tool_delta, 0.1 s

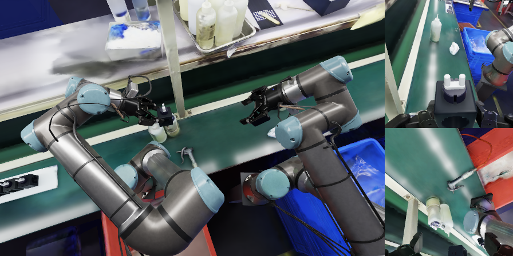R 173 627 328, -66 75 -1, -20 -19 -96, 88. L -144 677 347, 74 68 4, 24 -21 -95, 58. Camera 1018, -2 92 39, 100 2 0

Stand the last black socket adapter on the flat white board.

R501499497 L425471427522497463459
